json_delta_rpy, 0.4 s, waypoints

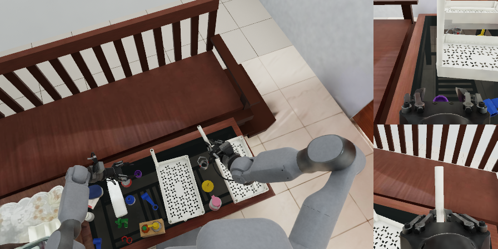R 549 -47 299, 67 38 -63, 56 -82 10, 14. L 481 329 106, 26 -72 -65, -94 -34 0, 61. Camera 65 52 1461, 44 -1 -90, -3 -100 -1

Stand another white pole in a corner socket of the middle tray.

{"right": {"position": {"x": 2.9, "y": 58.8, "z": -30.4}, "rotation": {"roll": 15.9, "pitch": -18.4, "yaw": -3.8}, "grip": 0.00}, "left": {"position": {"x": -0.2, "y": -0.1, "z": -0.1}, "rotation": {"roll": 0.1, "pitch": 0.0, "yaw": 0.0}, "grip": 0.69}}
